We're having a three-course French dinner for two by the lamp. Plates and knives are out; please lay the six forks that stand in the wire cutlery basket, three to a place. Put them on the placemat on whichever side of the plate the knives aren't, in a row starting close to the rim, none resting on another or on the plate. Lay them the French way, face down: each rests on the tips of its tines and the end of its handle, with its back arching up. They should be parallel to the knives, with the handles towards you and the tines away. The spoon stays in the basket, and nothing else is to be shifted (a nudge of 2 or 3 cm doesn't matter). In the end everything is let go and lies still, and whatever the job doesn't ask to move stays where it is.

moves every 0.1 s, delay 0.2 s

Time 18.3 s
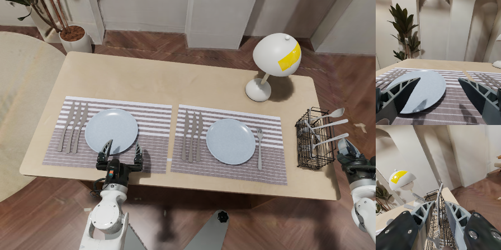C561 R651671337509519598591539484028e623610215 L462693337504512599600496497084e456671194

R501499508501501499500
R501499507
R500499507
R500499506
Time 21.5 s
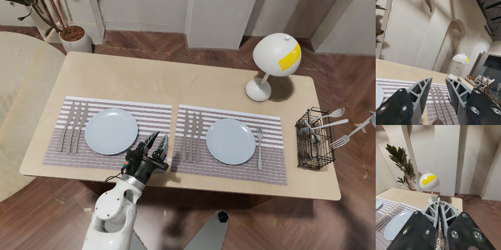C561 R644632338467531589594506532004e623599216 L499672335547496588581462455029e457672199

R483489503503484492497 L522492501501507495500
R482484505504484492497 L522491501502507494500
R483490503502484490497 L522492501501507494500
R482494502501484489497 L522492502501506494500
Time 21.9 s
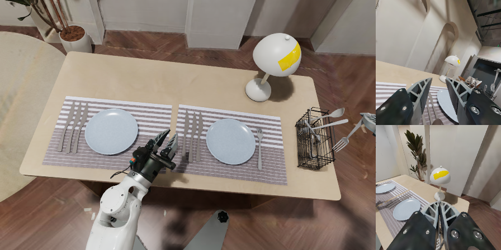C561 R636633337451540578582491556004e622613224 L508668335556490582572456446029e459673203

R482495502502485490497 L522491502501506494500
R482497501501484490497 L522492501502507494500
R482499500501484489497 L521492501502507494500
R482497502502485489497 L520493502501507494500
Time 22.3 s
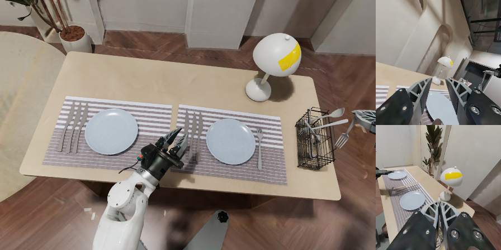C561 R630634337442548566566480572004e619614233 L516665335562484577563452439029e460673207

R483500500501485489497 L519492502501507494500
R482502500501484488497 L519493502501507495500
R486506497500484486497 L519493502501507495500
R487506496500484486497 L518493502501507494500
